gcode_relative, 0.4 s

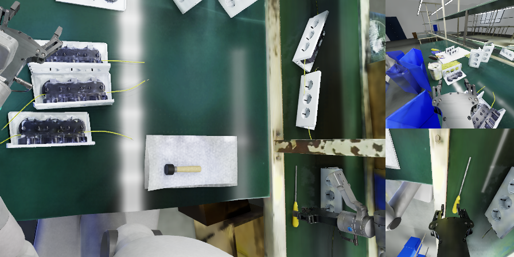R 146 -515 63, -3 17 -98, 28 -95 -17, 40. L 465 311 223, 93 -29 -23, -30 -96 0, 70. Camera 257 251 851, 10 -40 -91, 14 -90 41

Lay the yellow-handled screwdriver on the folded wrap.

T1 G91 G1 X-2.3 Y-15.6 Z6.4 A0.3 B0.4 C-4.5 S38.7
